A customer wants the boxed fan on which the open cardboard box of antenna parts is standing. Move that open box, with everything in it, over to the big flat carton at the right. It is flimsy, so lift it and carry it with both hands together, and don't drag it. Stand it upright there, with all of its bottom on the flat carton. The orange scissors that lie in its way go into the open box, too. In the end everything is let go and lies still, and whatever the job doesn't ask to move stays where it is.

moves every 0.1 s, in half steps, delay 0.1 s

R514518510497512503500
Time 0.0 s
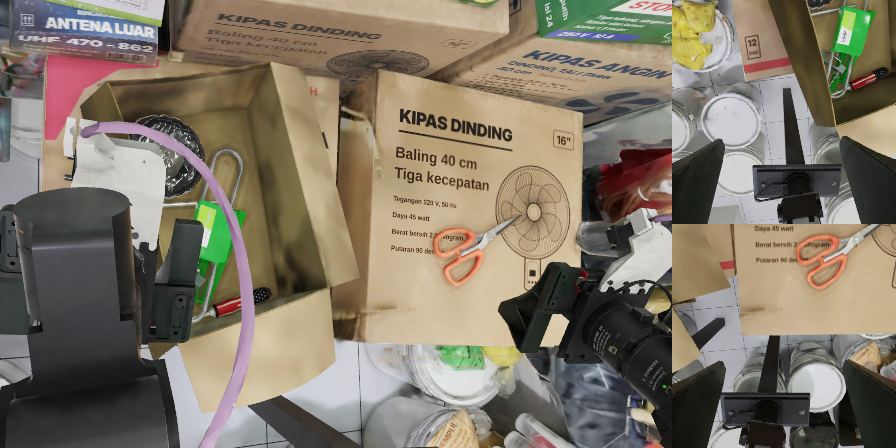C568 R612643243503587550600500494087 L497645252503588548600500494087

R529538521493522505500
R554568538488542509488
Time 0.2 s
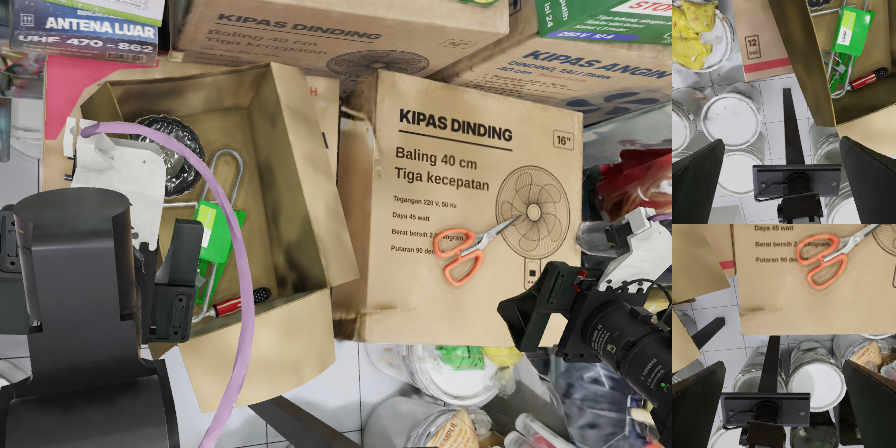C568 R613644244503587549600501492087 L497645252503588548600500494087

R570588547483558512488
R580602552480570516484
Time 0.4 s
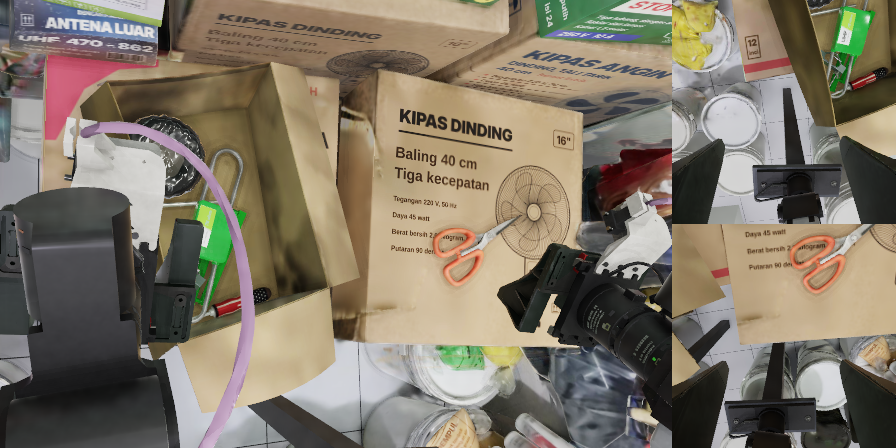C568 R617650248505589546599503483079 L497645252503588548600500494087

R585606552480574516491
R585608552481578513487
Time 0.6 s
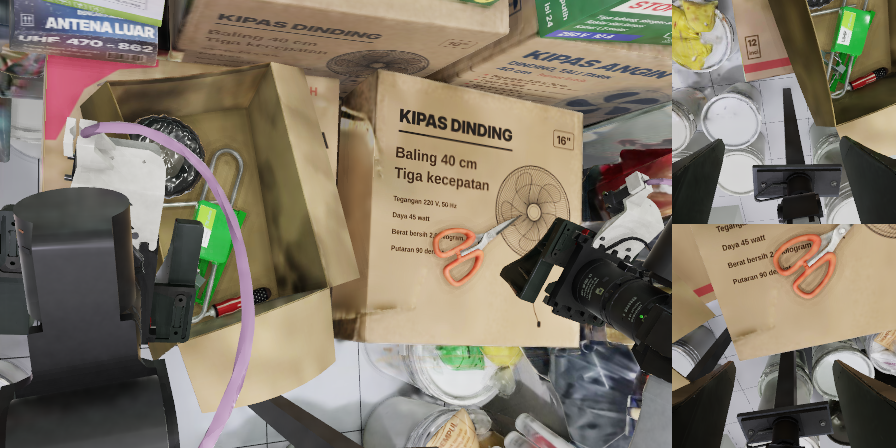C568 R623659253509592539594505467069 L497645252503588548600500494087

R584610551481578513492
R579614548481578513490
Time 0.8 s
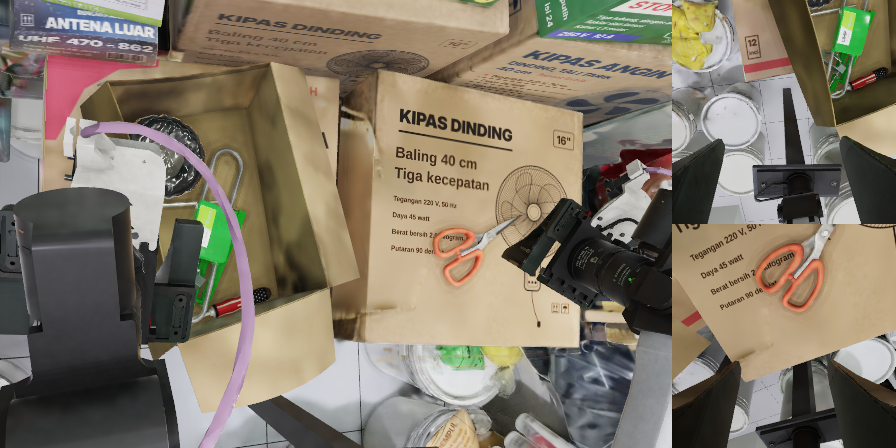C568 R630668258512594531586506450062 L497645252503588548600500494087

R577614549483578512494
R568604546488570507495
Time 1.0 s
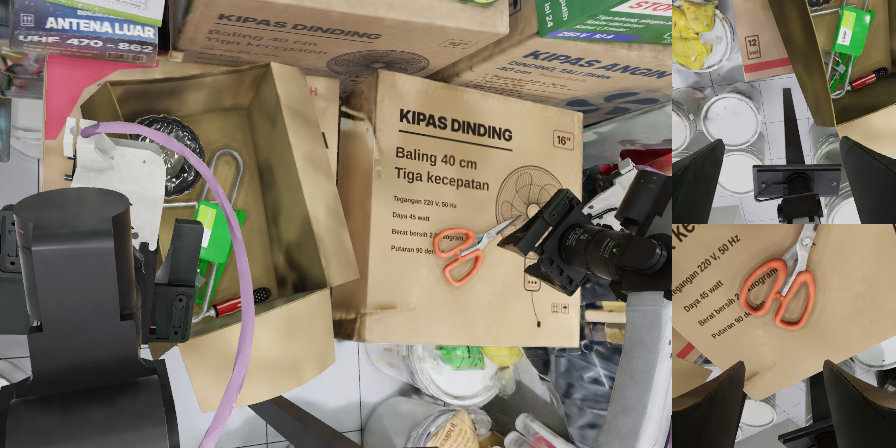C568 R636680261512597521575505434056 L497645252503588548600500494087

R561594544494564502500
R546568534497550499500
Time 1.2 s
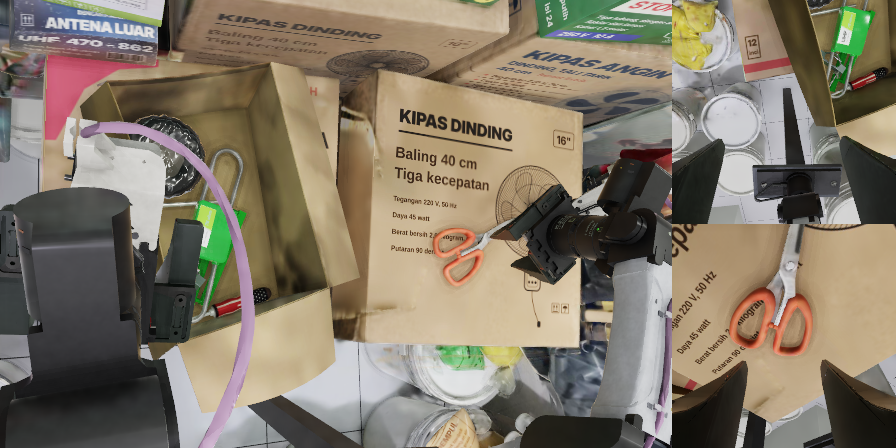C568 R640691264511599513563503423053 L497645252503588548600500494087

R537548527499540498500
R528520520503528497500
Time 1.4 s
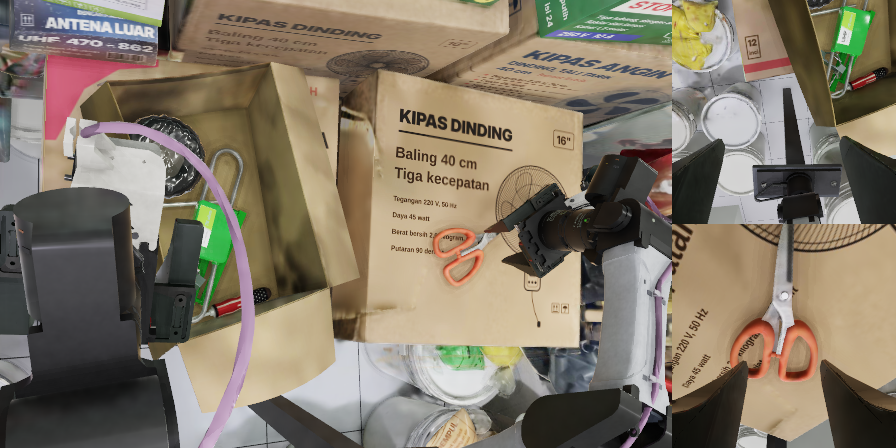C568 R642698265511599508554501416053 L497645252503588548600500494087

R524500519504518494500
R521488516506512494500
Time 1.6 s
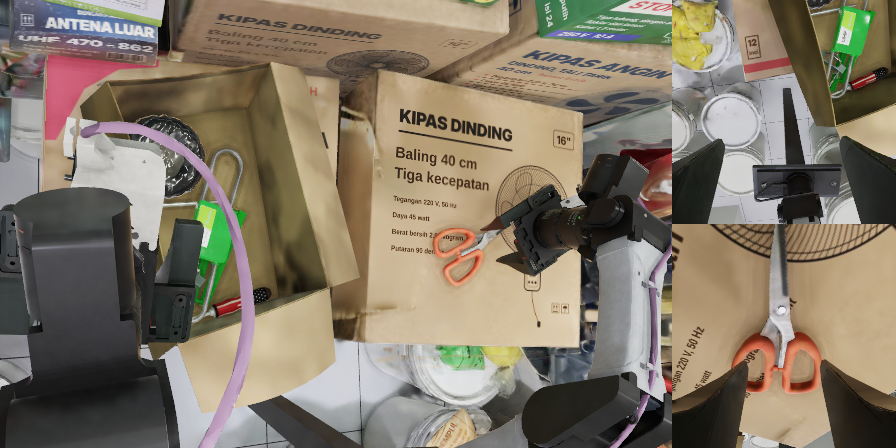C568 R643701266511599507550501413053 L497645252503588548600500494087

R521488516506508494500
R519490512504506494500
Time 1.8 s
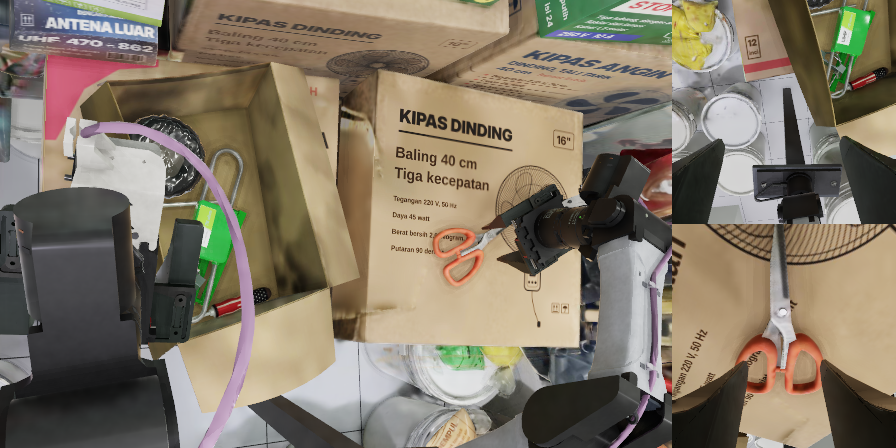C568 R643701266511599507548501412053 L497645252503588548600500494087

R519490512504506494500
R519490512504506494500
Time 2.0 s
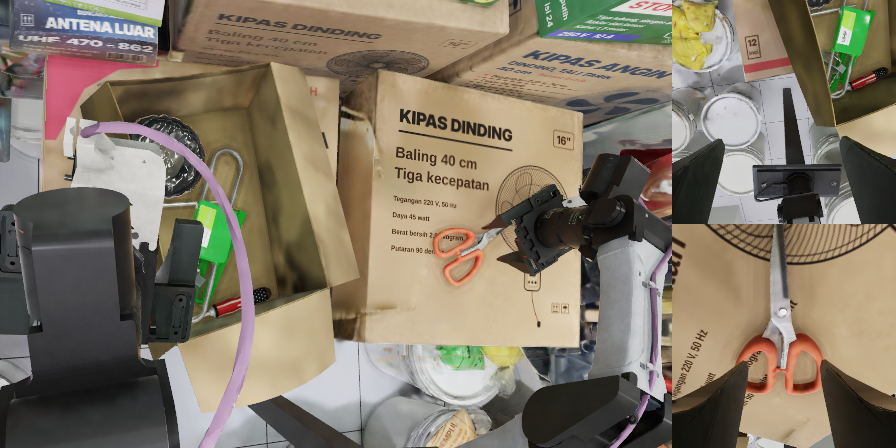C568 R643701266511599507548501412053 L497645252503588548600500494087

R519490512504506494500
R519490512504506494500
R519490512504506494500
R516492509502504495500
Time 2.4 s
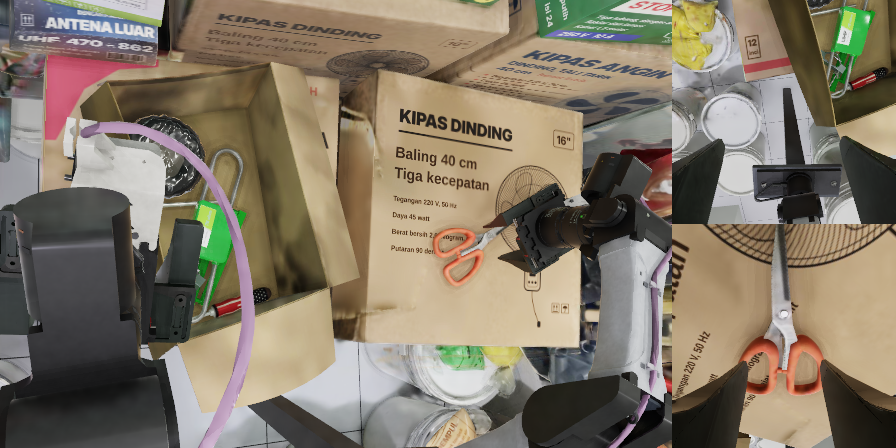C568 R644700267512599508547501412053 L497645252503588548600500494087

R510496505
R503500503
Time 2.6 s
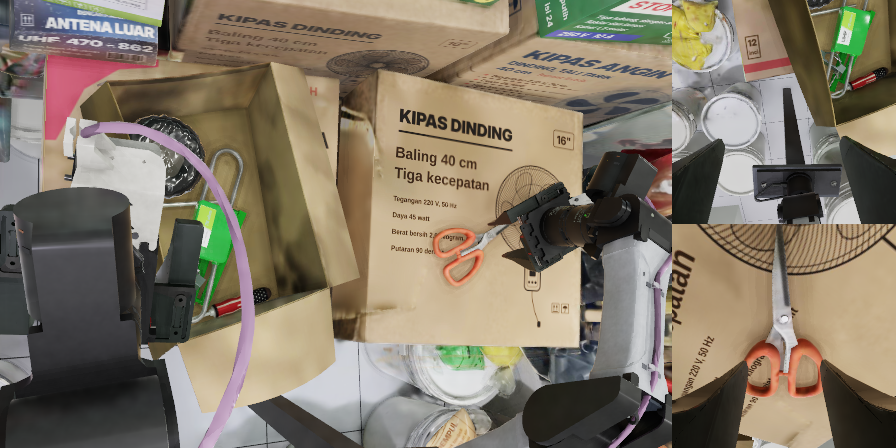C568 R646700268513599509546502411053 L497645252503588548600500494087

hold
hold
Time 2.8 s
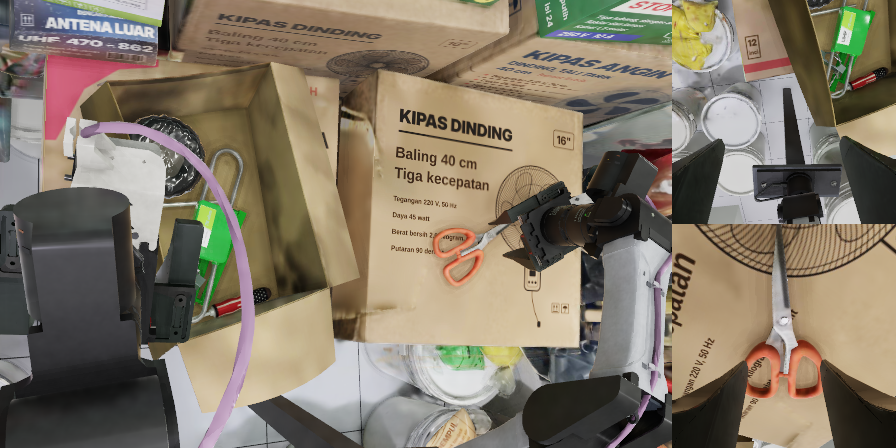C568 R646700268514599509546501411053 L497645252503588548600500494087

hold
hold
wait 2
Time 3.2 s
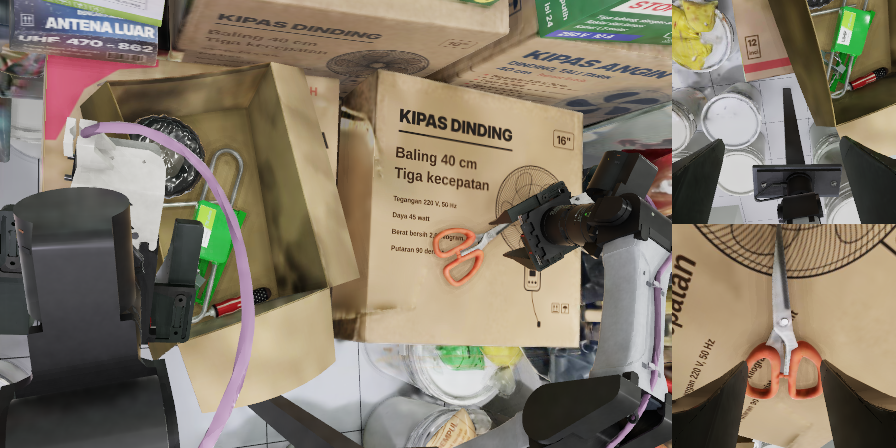C568 R646700268514599509546501411053 L497645252503588548600500494087

hold
R500520500
R501540502
R500556500
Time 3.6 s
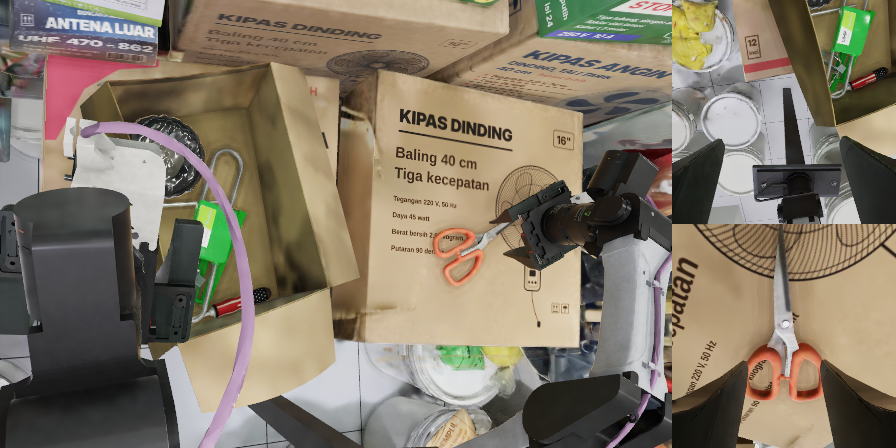C568 R647700269515598510546502411053 L497645252503588548600500494087

R493570486493498505500
R489568483493498505500
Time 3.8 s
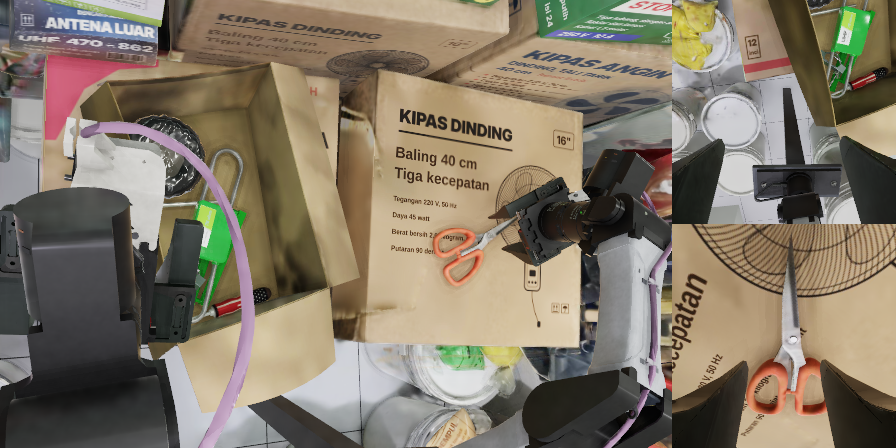C568 R647703271516598512546503411053 L497645252503588548600500494087

R489558483493498505500
R490548484493498505500
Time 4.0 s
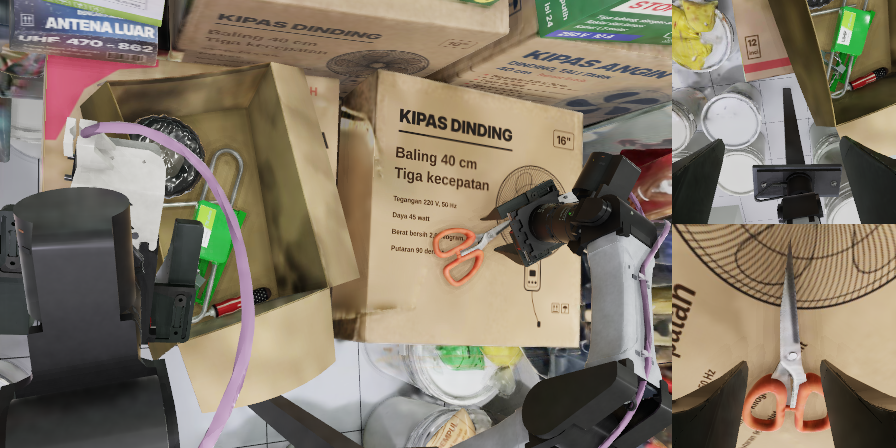C568 R647708270516598511546503411053 L497645252503588548600500494087

R490544484495498504500
R489536483495498504500
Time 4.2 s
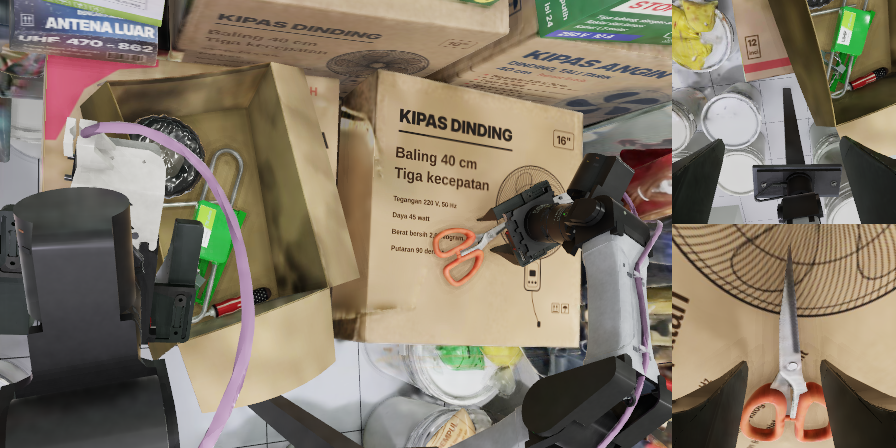C568 R647710270516598511546503411053 L497645252503588548600500494087

R489526483493498505500
R489522481493498505460
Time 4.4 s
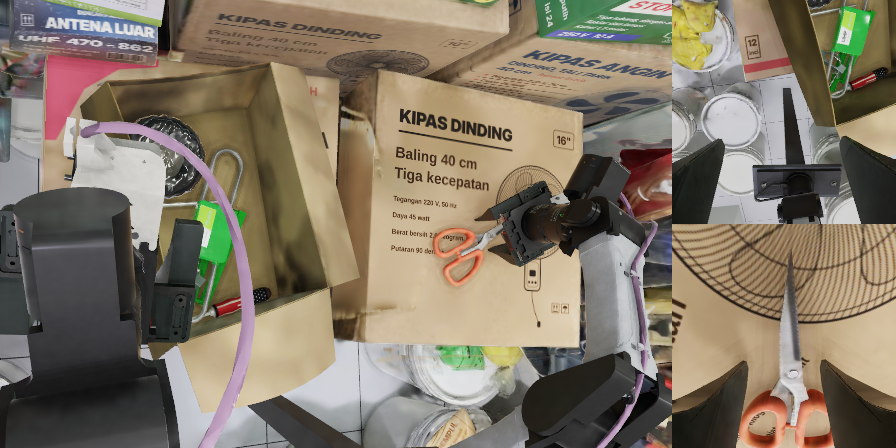C568 R647711271516598512546503411053 L497645252503588548600500494087

R489522483493498505460
R488522485496496506464
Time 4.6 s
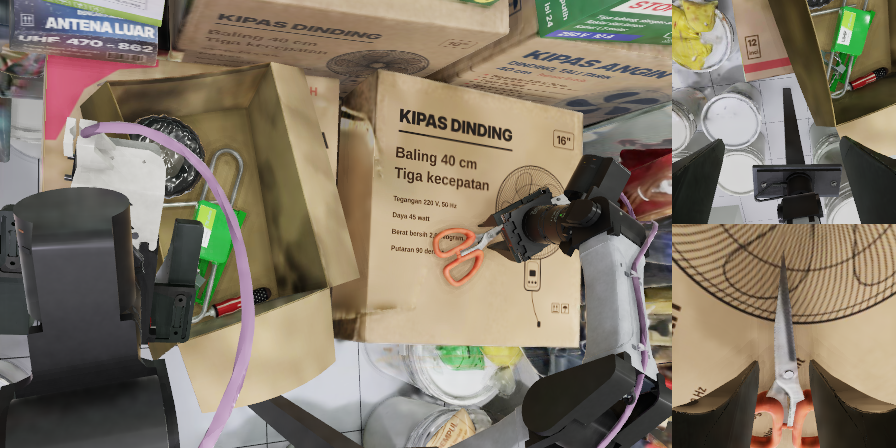C568 R648711270517598511545502411030 L497645252503588548600500494087

R484522486496496506477
R484522486496496506477
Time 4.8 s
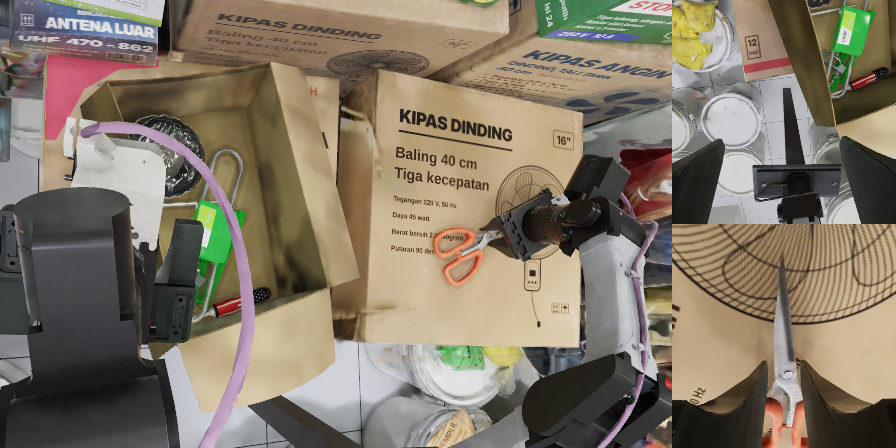C568 R648711270517598510545502411023 L497645252503588548600500494087

R484522486496496506477
R484504486496496506490
R484484486496496506490
R484452486496496506490
R485418488498496505490
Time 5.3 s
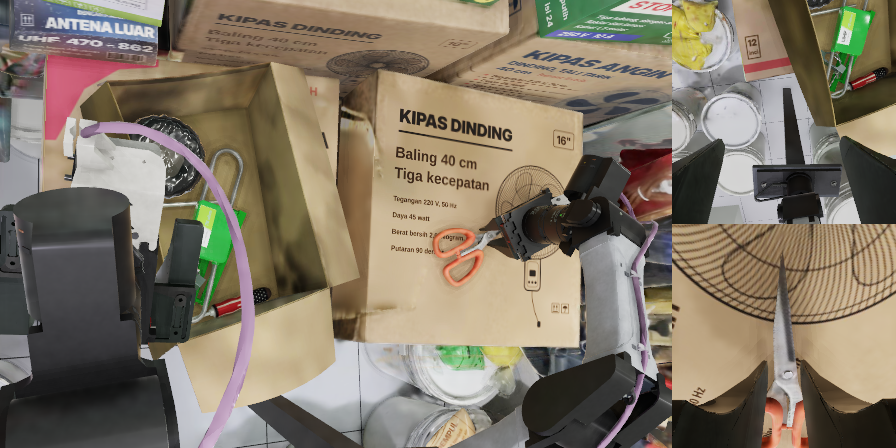C568 R647711268516598508545500411023 L497645252503588548600500494087

R495380504507498502490
R501354515514498497490
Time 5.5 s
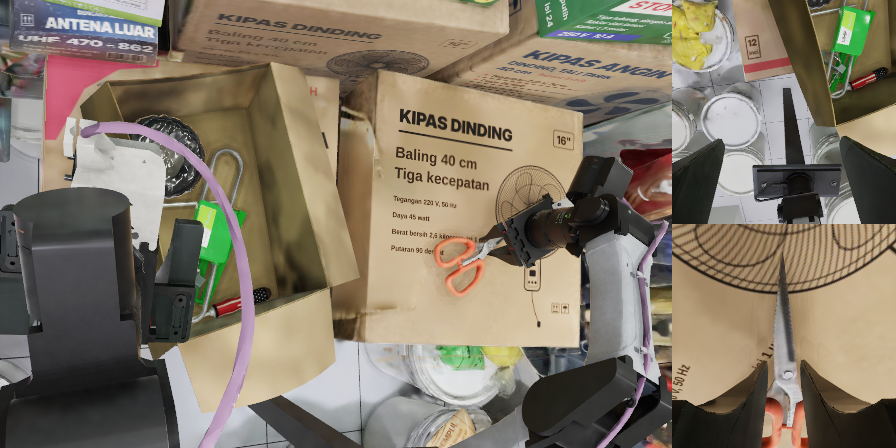C568 R646708265513599503545497411023 L497645252503588548600500494087

R498356513514498497490
R498366511514496497490
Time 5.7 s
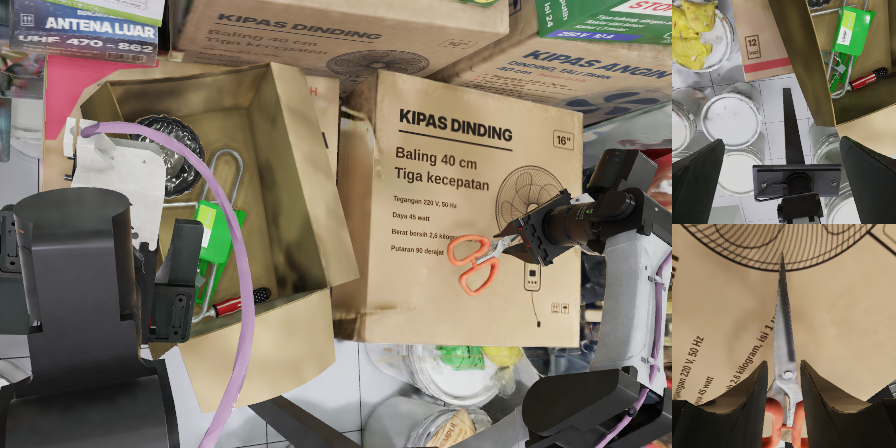C568 R646697266513599503545497411023 L497645252503588548600500494087

R502424516514496497490
R504484522510496498490
